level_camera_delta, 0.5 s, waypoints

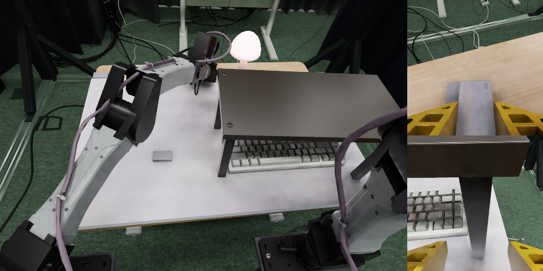R 438 435 267, -1 41 91, 100 0 1, 50. L 39 548 710, 16 60 78, 98 -3 -19, 27. Camera 558, 5 79 61, 100 -6 0

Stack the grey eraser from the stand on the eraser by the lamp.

R500500500500500500499 L488502508501498502473
